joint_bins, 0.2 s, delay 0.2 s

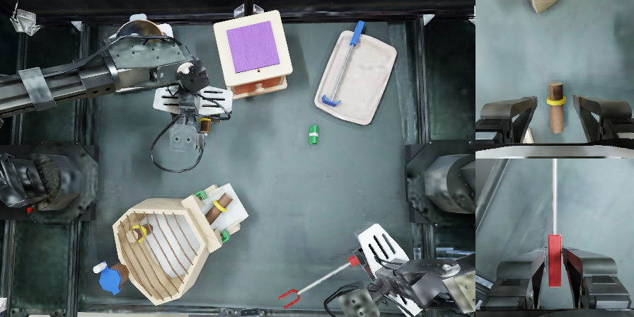R joints 30 -17 40 0 53 1, -148 -222 127, -11 18 -98, 87 50 0, 14. L joints 27 16 10 -13 70 124, 142 107 83, -24 0 -97, 5 100 -1, 45. Camera -1 5 702, 9 3 -100, 0 -100 -3

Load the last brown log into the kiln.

128 128 128 128 128 128 0 128 128 128 128 128 128 181
